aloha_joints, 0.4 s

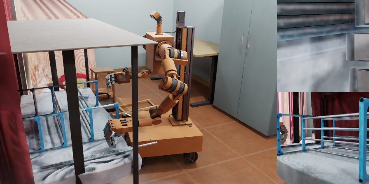R joints 54 -69 -85 -94 19 -27 90, 321 -323 216, -5 99 12, -59 -12 80, 114, tips -130 -31 146, -225 -161 109, -204 -194 105, -174 -219 94. L joints -100 -22 -17 95 79 -66 26, 451 561 64, -8 -23 -97, 63 74 -23, 36, tips -134 61 127, -131 103 125, -106 129 125, -84 155 110. Torso joints 358. Base. Camera 582 2129 964, -17 -92 -34, -98 18 0
[-1.746, -0.384, -0.300, 1.655, 1.384, -1.150, 0.448, 0.29, -0.134, 0.061, 0.127, -0.131, 0.103, 0.125, -0.106, 0.129, 0.125, -0.084, 0.155, 0.110, 0.950, -1.202, -1.485, -1.638, 0.331, -0.479, 1.568, 1.00, -0.130, -0.031, 0.146, -0.225, -0.161, 0.109, -0.204, -0.194, 0.105, -0.174, -0.219, 0.094, 0.358, 0.000, 0.000, 0.000]

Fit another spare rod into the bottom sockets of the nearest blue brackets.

[-1.754, -0.386, -0.304, 1.647, 1.381, -1.137, 0.445, 0.28, -0.134, 0.061, 0.127, -0.131, 0.103, 0.125, -0.106, 0.129, 0.125, -0.084, 0.155, 0.109, 0.950, -1.202, -1.485, -1.638, 0.331, -0.479, 1.568, 1.00, -0.131, -0.031, 0.146, -0.225, -0.161, 0.110, -0.203, -0.194, 0.105, -0.174, -0.219, 0.094, 0.358, 0.000, 0.000, 0.000]
